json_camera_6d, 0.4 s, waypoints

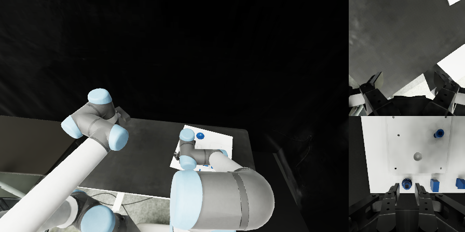R 59 298 986, -2 71 71, 95 23 -20, 27. L -291 122 794, -3 68 73, 71 53 -47, 85. Camera 964, 3 -70 -71
{"right": {"position": [0.059, 0.298, 0.986], "rotation": [0.301, -0.669, 0.680, 0.953, 0.229, -0.197], "gripper": 0.027}, "left": {"position": [-0.291, 0.122, 0.794], "rotation": [0.702, -0.505, 0.502, 0.712, 0.526, -0.466], "gripper": 0.085}}

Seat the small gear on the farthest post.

{"right": {"position": [0.058, 0.309, 0.999], "rotation": [0.301, -0.669, 0.680, 0.953, 0.229, -0.196], "gripper": 0.027}, "left": {"position": [-0.291, 0.122, 0.794], "rotation": [0.702, -0.505, 0.503, 0.712, 0.526, -0.466], "gripper": 0.085}}
